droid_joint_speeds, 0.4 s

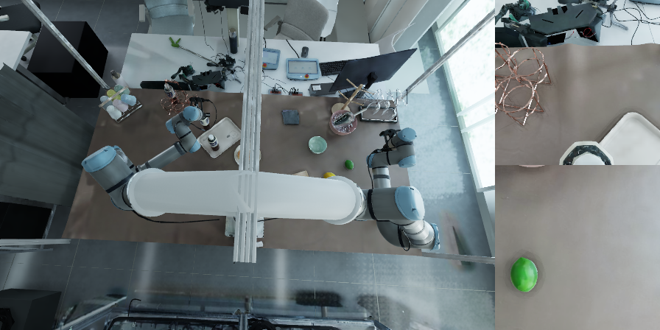R joints 93 -103 107 -94 127 -12, 394 -856 255, 2 -14 -99, 17 -98 14, 88. L joints -51 -116 -107 -99 -100 -55, 624 312 267, 49 1 -87, -1 -100 -2, 32. Camera -142 -11 1583, 31 0 -95, 4 -100 1

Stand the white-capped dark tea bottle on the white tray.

[0.00, 0.00, 0.00, 0.00, 0.00, 0.00, 0.00, 0.07, -0.01, -0.01, 0.01, 0.05, -0.04, 0.90]
